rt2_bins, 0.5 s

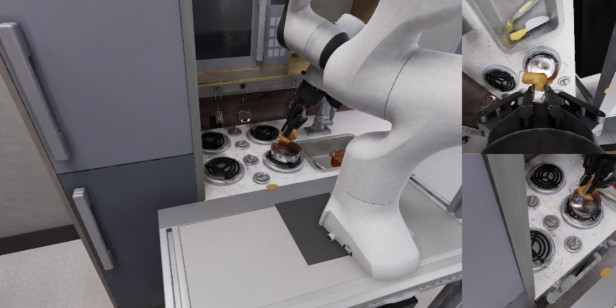R 345 -3 180, 11 39 -91, -94 34 3, 21. Camera -308 359 588, 79 -22 -57, -27 -96 0

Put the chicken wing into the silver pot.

0 128 136 121 128 127 130 255
